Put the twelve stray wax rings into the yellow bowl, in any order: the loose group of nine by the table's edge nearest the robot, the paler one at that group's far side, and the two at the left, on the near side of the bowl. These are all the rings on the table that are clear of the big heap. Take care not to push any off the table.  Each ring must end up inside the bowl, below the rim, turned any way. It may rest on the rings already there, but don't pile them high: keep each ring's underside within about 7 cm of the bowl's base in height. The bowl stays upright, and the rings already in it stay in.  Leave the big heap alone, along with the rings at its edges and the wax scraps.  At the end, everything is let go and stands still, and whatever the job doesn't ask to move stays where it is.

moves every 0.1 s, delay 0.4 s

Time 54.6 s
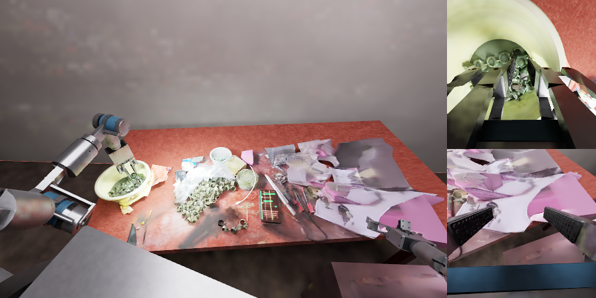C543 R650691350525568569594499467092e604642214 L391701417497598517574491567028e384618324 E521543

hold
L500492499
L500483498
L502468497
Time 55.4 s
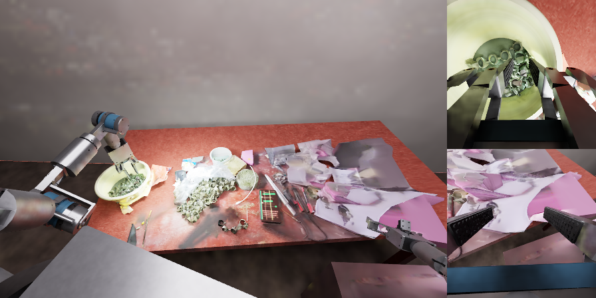C543 R650691350525568569594499467092e604642214 L392696415497599517574491566031e384618324 E521543

L556496469498498500500
L559502467497498499500
L559503467497497499500
L559504467496497499500e542514493
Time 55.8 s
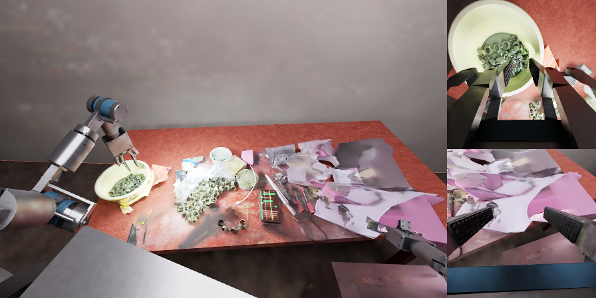C543 R650691350525568569594499467092e604642214 L401680409498599517573490568031e386619324 E521543

L560505468496497499500e544512492
L561504467497497499496
L562504467496497499500
L561505467496497499500
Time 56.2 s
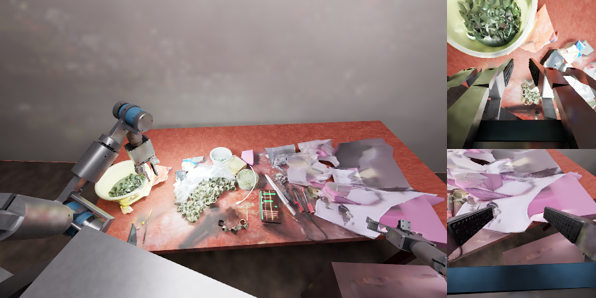C543 R650691350525568569594499467092e604642214 L426680395498599512569492572031e400625321 E521543

L560505468497497499500
L559505468497497499500
L560504467497498499500
L560504467
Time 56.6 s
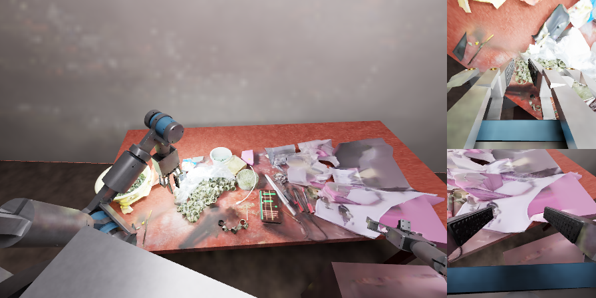C543 R650691350525568569594499467092e604642214 L452682381499600506565496576028e418629318 E521543

L560505467499499499500
L553514471
L546522475e512497497
L529529484e497500504
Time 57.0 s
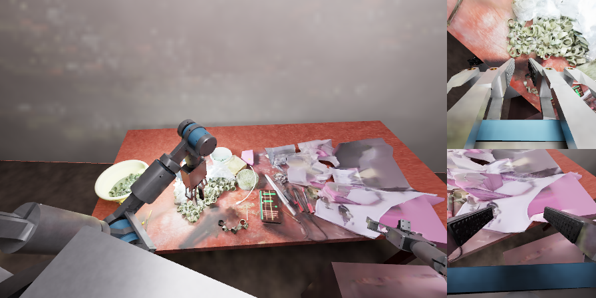C543 R650691350525568569594499467092e604642214 L478684367500600502561498579028e434629313 E521543

L512534493
L503526498
L500516499e490499509
L500508500e491498510
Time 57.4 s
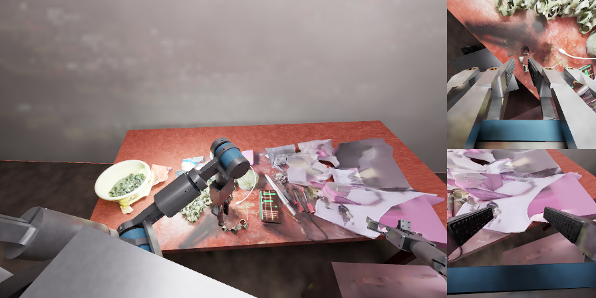C543 R650691350525568569594499466092e604642214 L501691355501600501561498580028e444629308 E521543

L499502500
hold
hold
L501504500499501500500
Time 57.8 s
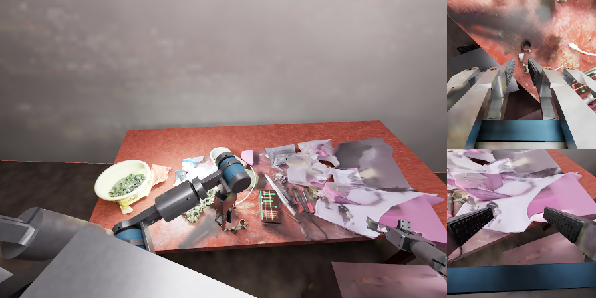C543 R650691350525568569594499467092e604642214 L502701354501600501560499580028e440630309 E521543

L502507500
L501509500500502501493
L500510500500503501493e492496512
L500510500e489496513
L500509500
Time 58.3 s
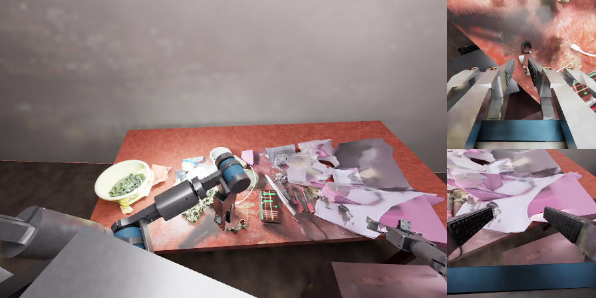C543 R650691350525568569594499467092e604642214 L502703354501600501561499579028e439629311 E521543

L499510500
L500510500
L500508500e494498507
L500506500e493497509
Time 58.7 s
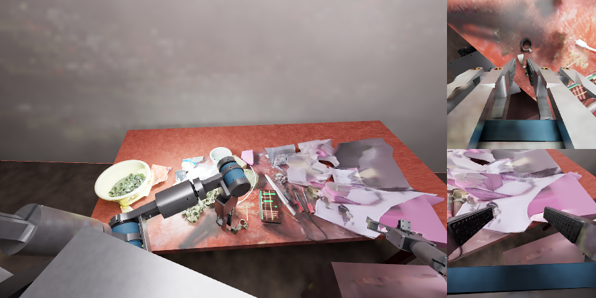C543 R650691350525568569594499467092e604642214 L503707354500600500564499577021e437628313 E521543

L499503501500500500485
L500501500500500500485
L500500500500500500493
hold
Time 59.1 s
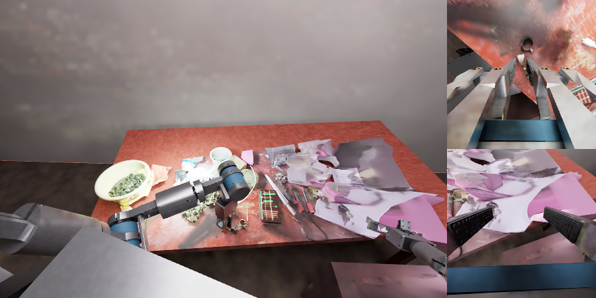C543 R650691350525568569594499467092e604642214 L503711353500600500564500577021e436628314 E521543

hold
hold
L500492500500500500507
L500484500
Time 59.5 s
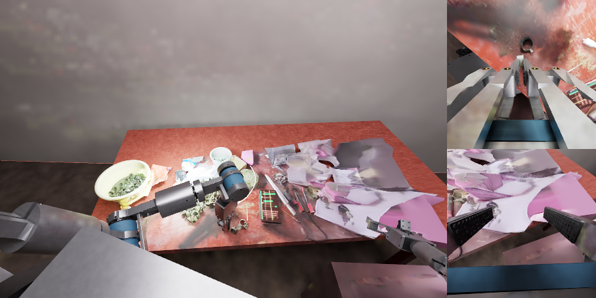C543 R650691350525568569594499467092e604642214 L503711354500600500564500577005e436628315 E521543

L499468501
L496455501
L481456508
L468461513e478494516
L453474518500502500500e464498515
L440485523500504500500
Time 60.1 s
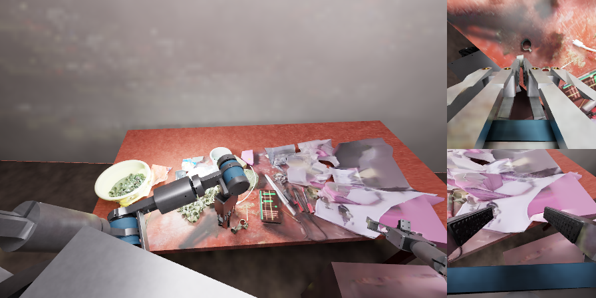C543 R650691350525568569594499467092e604642214 L502701353500600500564500577005e435627317 E521543

L436491524501507500500
L436494524501510501500
L436495524501513501500
L437495524501516501500e453493501
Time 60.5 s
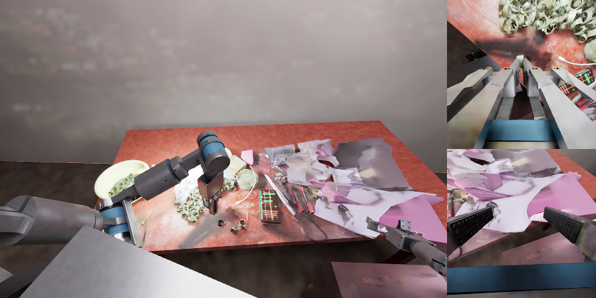C543 R650691350525568569594499467092e604642214 L487687360501600501566499575005e425625323 E521543

L437494523501519501500e453490500
L438494523501520501500
L437494524501520501500
L437494523501522501500
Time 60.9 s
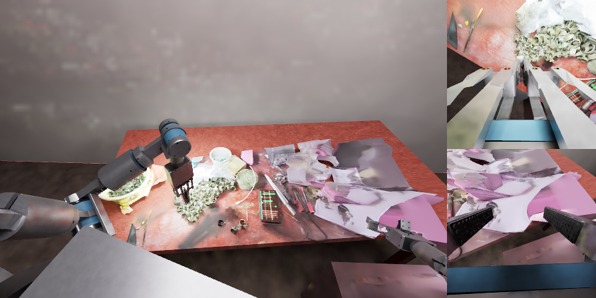C543 R650691350525568569594499467092e604642214 L459684370500600502579499561005e403623326 E521543

L436494523502522502500
L437495523502521502500
L436497524501520502500
L437499523501520501500e471480492
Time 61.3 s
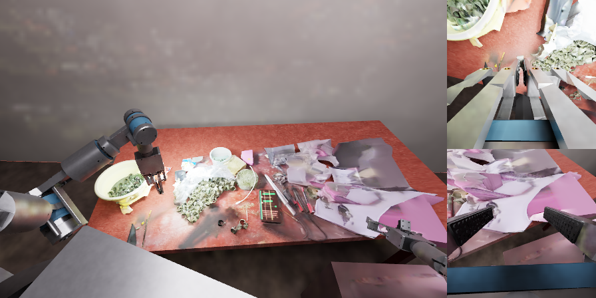C543 R650691350525568569594499467092e604642214 L433681381500600504595499532005e382616326 E521543

L437499523501518501500e476482492
L437499523501515502500
L443507521500512502500
L450516519500510501500
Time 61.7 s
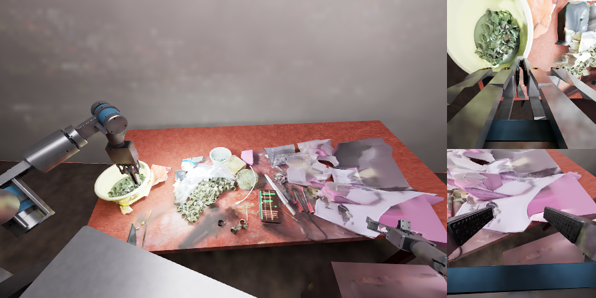C543 R650691350525568569594499467092e604642214 L406680391499600506600501497005e365606323 E521543

L467529513500506500500
L482539507
L493535504
L499528501
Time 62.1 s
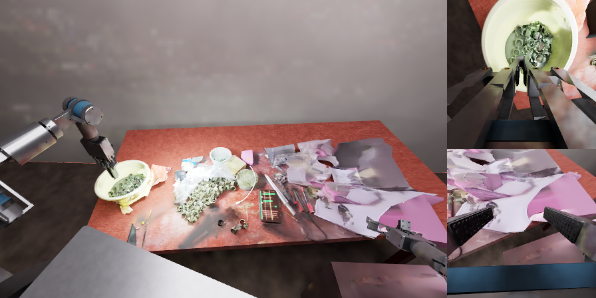C543 R650691350525568569594499467092e604642214 L380682400498600507596504474005e357599321 E521543

L500519500
L500512500
L500506501500501500514
L500502501500501500512
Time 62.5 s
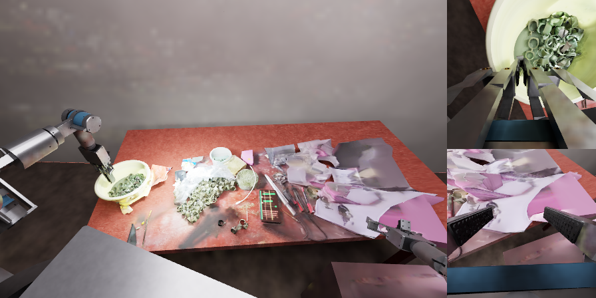C543 R650691350525568569594499467092e604642214 L372696404498600508596504471005e358601321 E521543

L500501499500500501508
hold
hold
hold
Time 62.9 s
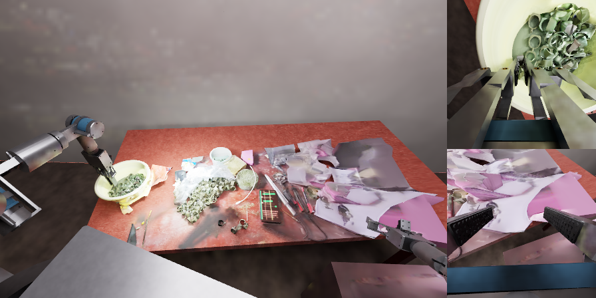C543 R650691350525568569594499467092e604642214 L372701404498600508595504470012e360602321 E521543

hold
L500492500
L500484500
L503470499
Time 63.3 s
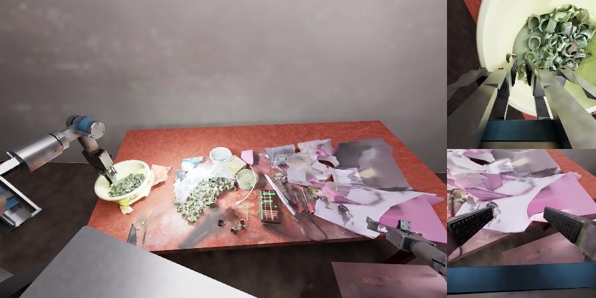C543 R650691350525568569594499467092e604642214 L372701404498600508595505470016e360602321 E521543

L503458497
L516460493500502500500
L529466489500504500500
L545481485500509500500
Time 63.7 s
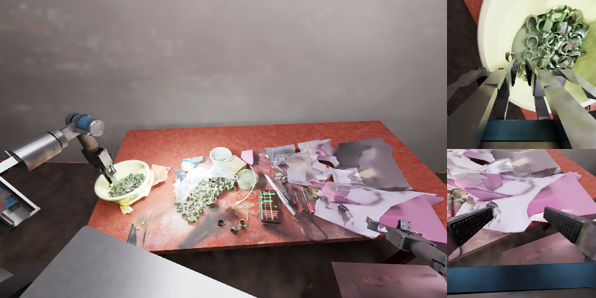C543 R650691350525568569594499467092e604642214 L373696403498600507595504470016e359601321 E521543

L556494481499513500500
L560498480499517501507
L561499480499520501507
L562501480498522500508
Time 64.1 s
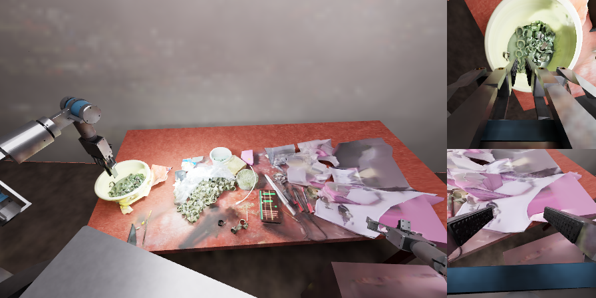C543 R650691350525568569594499467092e604642214 L382681400498600508594504466016e357598322 E521543

L562502480498523500505e529515513
L562504481499525501507e532515513
L561506480499526501505
L561506480498525500507
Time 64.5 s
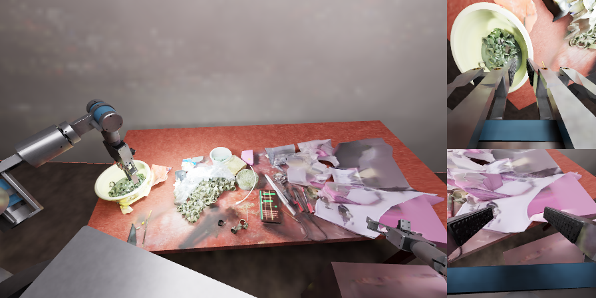C543 R650691350525568569594499467092e604642214 L408680391499600506581504442022e363602325 E521543

L563507479498525500506
L562507481499523500507
L561507480499522499505
L562506480499519499505
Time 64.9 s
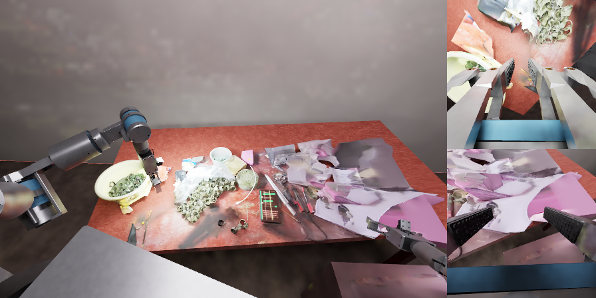C543 R650691350525568569594499467092e604642214 L435682382500600503554503416029e377607331 E521543

L562507480499516500500
L563508480499512500500
L562508480500508499500e555511493
L554517482500504499500e549515486
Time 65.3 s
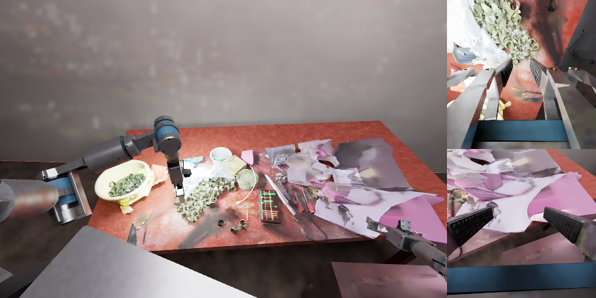C543 R650691350525568569594499467092e604642214 L461686373501600501521501402036e394610336 E521543

L546526484
L528530491
L510532497
L503524498e508514485
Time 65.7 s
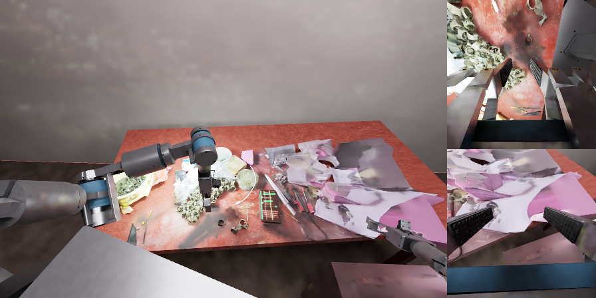C543 R650691350525568569594499466092e604642214 L488689365502600500505500400038e415613336 E521543

L501515499e507513485
L501507499
hold
hold
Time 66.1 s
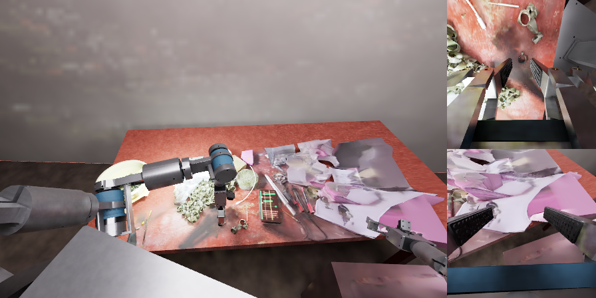C543 R650691350525568569594499466092e604642214 L498701362502600500505500400038e425616332 E521543

hold
L501503500
L502506499500501501500
L501510499500501501505
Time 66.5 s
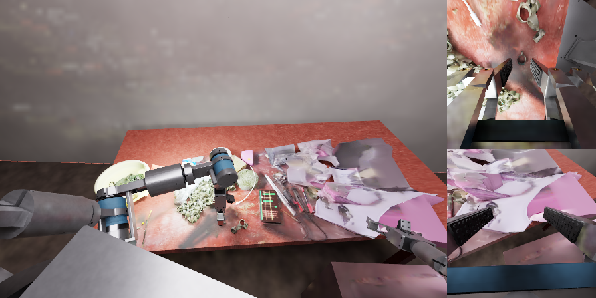C543 R650691350525568569594499466092e604642214 L497705361501600500505500400038e427620328 E521543

L501512500501500500505
L500512500e504508491
L500511499e505507490
L501508499
L500505500
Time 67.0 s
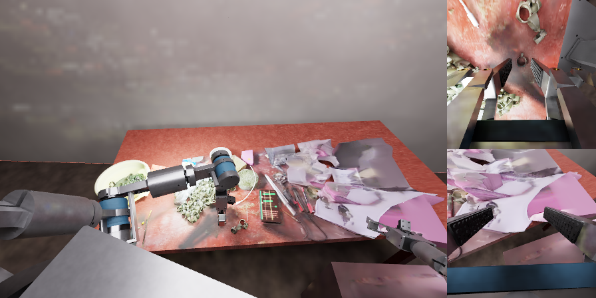C543 R650691350525568569594499466092e604642214 L498708361501600501504500400040e428620328 E521543

L500502500500500500474
L500501500500500500474
L500501500500500500484
L500500500500500500495
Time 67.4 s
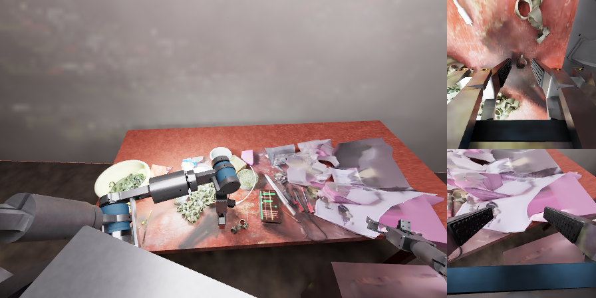C543 R650691350525568569594499466092e604642214 L498712361501600501504501400041e429622325 E521543

L500500500500500500494
L500500500500500500494
L500492500500500500505
L500484500
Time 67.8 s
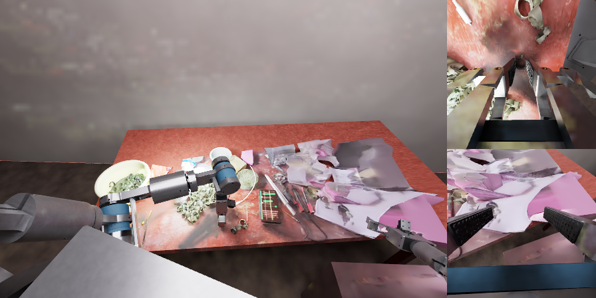C543 R650691350525568569594499466092e604642214 L498713361501600501504501400021e429622325 E521543

L499469500
L498455501
L485454505
L472456508
L456469512
L442482515e458503501
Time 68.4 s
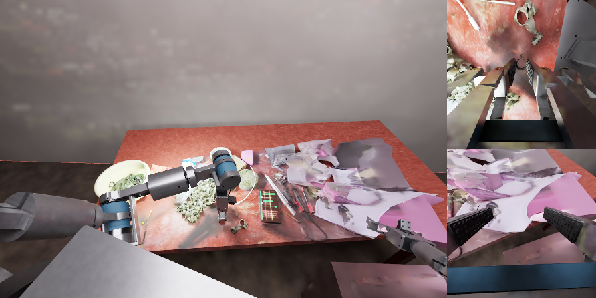C543 R650691350525568569594499466092e604642214 L499703360501600501504501400021e428621327 E521543

L436490516e453503498
L436494515
L435494516
L435494516
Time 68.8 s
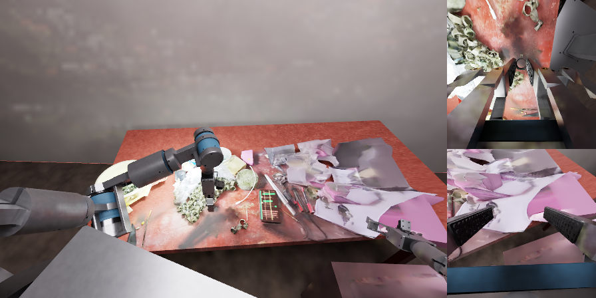C543 R650691350525568569594499466092e604642214 L484687365501600501504501400021e417619330 E521543

L436494516
L435494517
L436494516
L436493515
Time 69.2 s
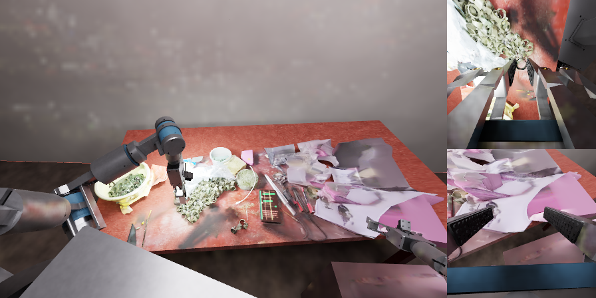C543 R650691350525568569594499467092e604642214 L456684372501600501504501400021e396618329 E521543

L436494515
L436496516
L436498516
L435498516
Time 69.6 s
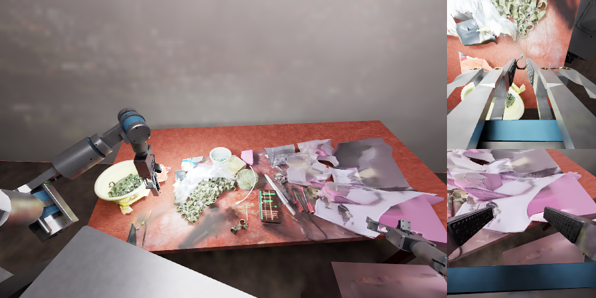C543 R650691350525568569594499467092e604642214 L429681379501600501504501400021e377613326 E521543

L443507514
L449515512
L467528507
L483539504
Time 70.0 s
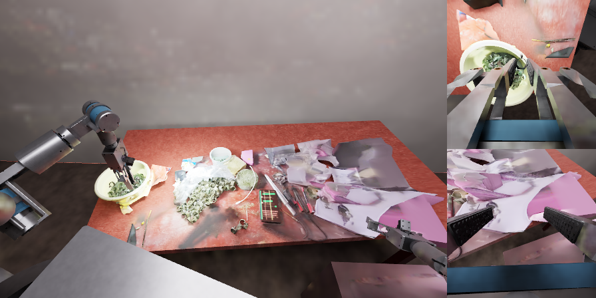C543 R650691350525568569594499467092e604642214 L401680386501600501503501400021e363606321 E521543

L494535501
L499527499
L500518500
L500512500
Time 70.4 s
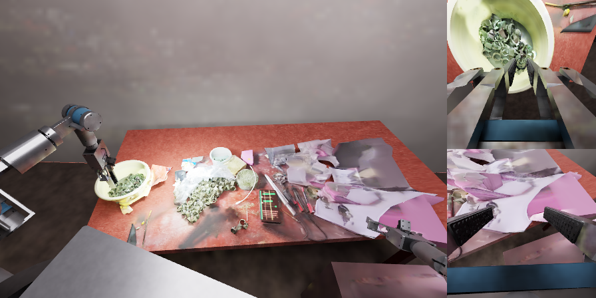C543 R650691350525568569594499467092e604642214 L382688391500600502504502400021e357604317 E521543

L500506500499500500514
L500502500499500500512
L500500500500500500508
hold
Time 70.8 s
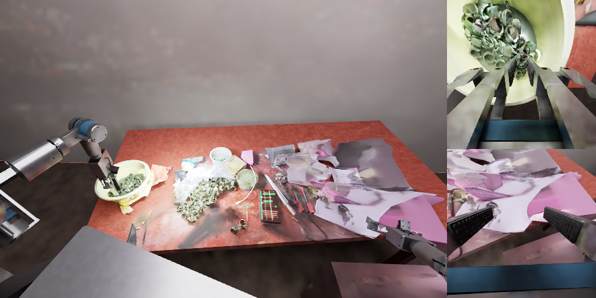C543 R650691350525568569594499467092e604642214 L382699392500600501505501400021e359607316 E521543

hold
hold
hold
L500492500
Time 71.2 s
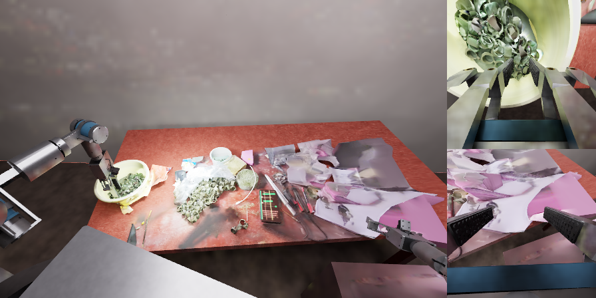C543 R650691350525568569594499467092e604642214 L381701391500600501505501400032e360607317 E521543

L500484500
L502470500
L503458500
L517461496
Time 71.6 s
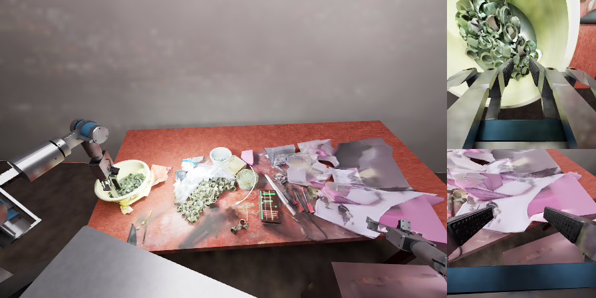C543 R650691350525568569594499467092e604642214 L382700391500600500504500400032e359607317 E521543

L531467493500502500500
L546481489500505500500
L558493487500506500500
L563499486500509500500
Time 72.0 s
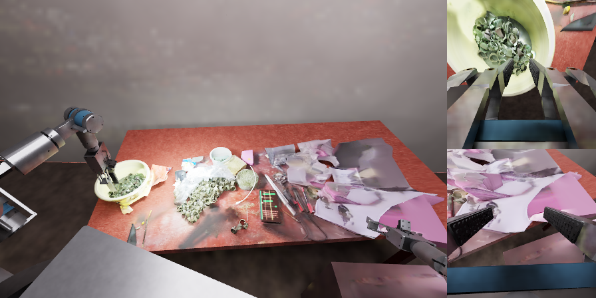C543 R650691350525568569594499467092e604642214 L384687391500600500504500400032e358604318 E521543

L563501485500511500500
L564502484500512499500
L564503485500513499500
L563504485500514500505
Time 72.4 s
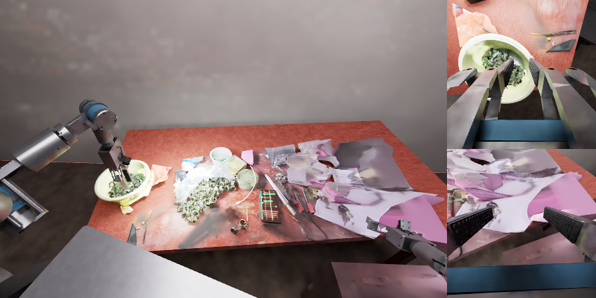C543 R650691350525568569594499467092e604642214 L404680385500600500497500400032e364606322 E521543

L563503485501514500505
L564503485500514500500
L565504484500515500500
L564503485500514499500
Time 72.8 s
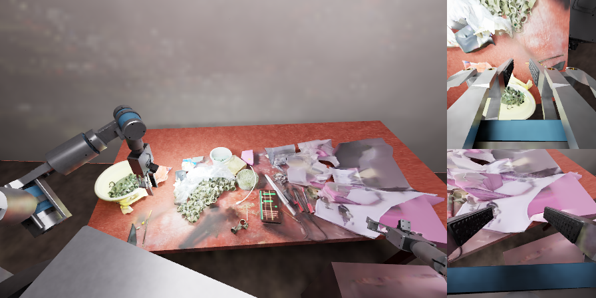C543 R650691350525568569594499466092e604642214 L432681379500600500479500402032e378611328 E521543

L565502485500514499500
L564503485500513500500
L564503485500511500500
L564503485500509499505
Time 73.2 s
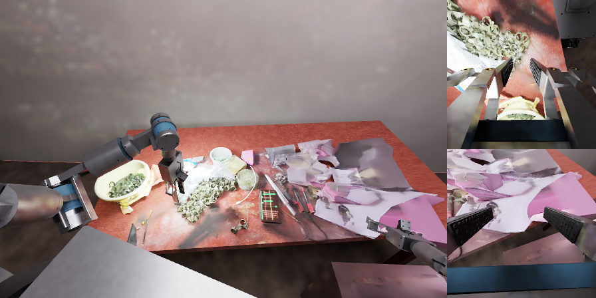C543 R650691350525568569594499466092e604642214 L459683372500600500459500409035e396614333 E521543

L565502484500508499505
L564503484501506500500e559495489
L565504484500504500500e561493485
L557513485
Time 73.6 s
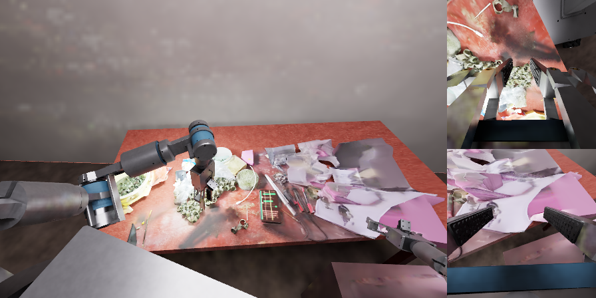C543 R650691350525568569594499466092e604642214 L486685365500600500443500418036e418613336 E521543

L548522487
L530528492
L510532497
L504523499
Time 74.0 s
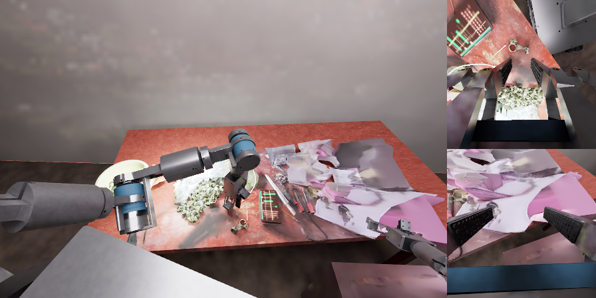C543 R650691350525568569594499466092e604642214 L513687359500600500437500422039e441610332 E521543

L501515499
L500507499
hold
hold
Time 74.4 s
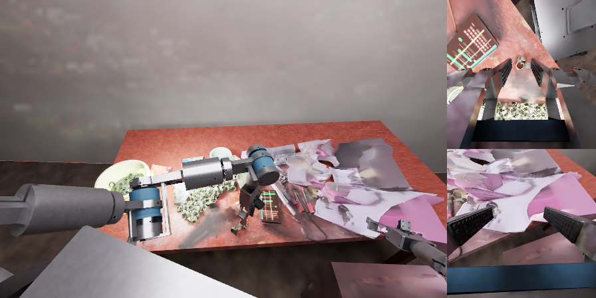C543 R650691350525568569594499466092e604642214 L523699357500600500437500423039e451608328 E521543

hold
hold
L502504499501499500500
L503508498501498500500
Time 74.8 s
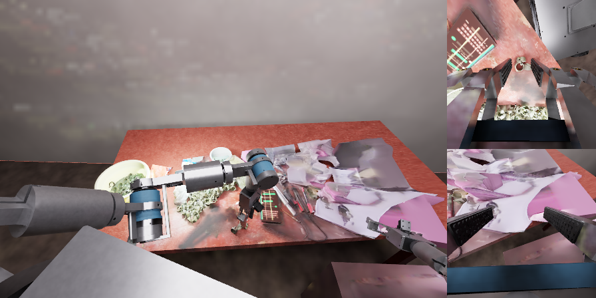C543 R650691350525568569594499466092e604642214 L523702357500600500437500423039e452609327 E521543

L502509498500497500500
L501510499500496500500
L501511500
L500511500
L500511500
L500511500
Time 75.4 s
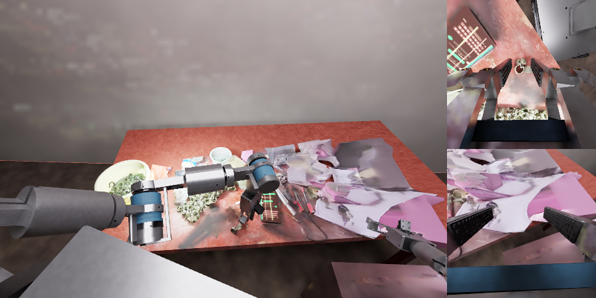C543 R650691350525568569594499466092e604642214 L524705356500600501439501421039e453610326 E521543

L500509500
L500506500
L501503500500500499477
L501501500500500500477
